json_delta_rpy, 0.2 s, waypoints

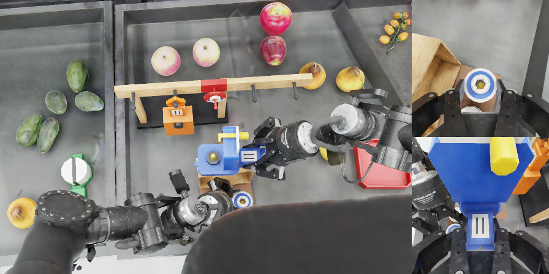R 344 -52 209, 0 62 -79, 100 0 0, 39. L 268 -43 69, 24 -51 -83, -91 -41 -1, 52. Camera 101 48 1053, 33 0 -94, -1 -100 0

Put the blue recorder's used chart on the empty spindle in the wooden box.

{"right": {"position": {"x": -0.1, "y": 0.0, "z": 0.0}, "grip": 0.00}, "left": {"position": {"x": -0.4, "y": -0.5, "z": -2.8}, "rotation": {"roll": -0.5, "pitch": 0.4, "yaw": 0.0}, "grip": 0.52}}
